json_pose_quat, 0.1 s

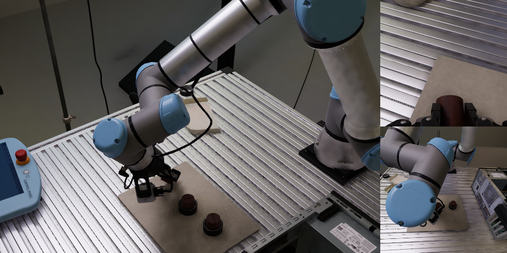R 449 -201 44, -55 -18 -81, -31 95 0, 26. Camera 931 535 891, -47 -63 -62, -80 60 0
{"arm": {"position": [0.449, -0.201, 0.044], "rotation": [0.301, 0.148, -0.941, 0.048], "gripper": 0.026}}

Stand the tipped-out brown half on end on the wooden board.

{"arm": {"position": [0.447, -0.199, 0.060], "rotation": [0.125, 0.113, -0.986, 0.015], "gripper": 0.000}}
